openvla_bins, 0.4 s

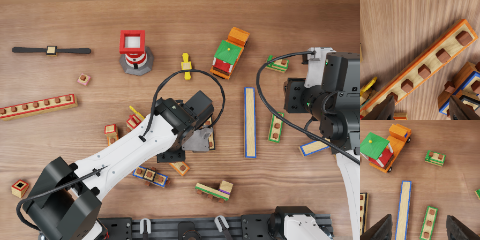R 265 -76 682, -2 -37 93, 100 -1 1, 48. L -32 72 805, -10 27 96, 8 96 -27, 49. Camera 885, 1 -31 -95

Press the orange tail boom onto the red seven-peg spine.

128 128 128 128 128 128 133 138 148 134 129 148 221 134
